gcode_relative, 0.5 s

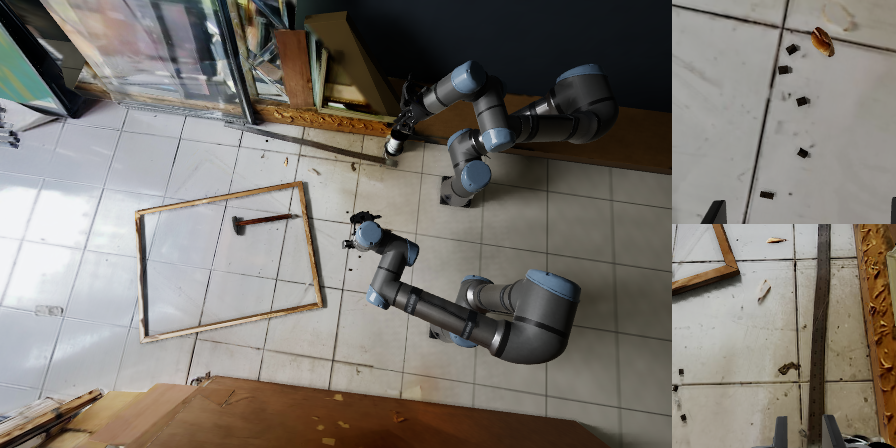R 372 -370 420, 45 -1 -89, -2 -100 0, 22. L 429 44 207, 0 -1 -100, -98 -21 0, 87. Camera 505 205 1368, 3 -20 -98, -99 -14 0

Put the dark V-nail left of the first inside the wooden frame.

T2 G91 G1 X0.3 Y1.5 Z0.8 A0.0 B-0.2 C0.0 S87.3
